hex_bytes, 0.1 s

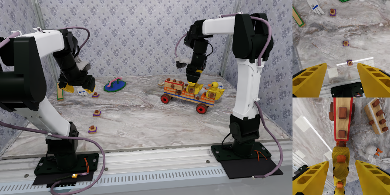R 228 361 789, -5 100 2, 47 1 88, 61. L -268 343 655, 5 93 37, 99 0 -13, 70. Camera 510, 0 50 87, 100 0 0

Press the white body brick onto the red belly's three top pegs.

87C8807498118F56C856E800800800800800800404
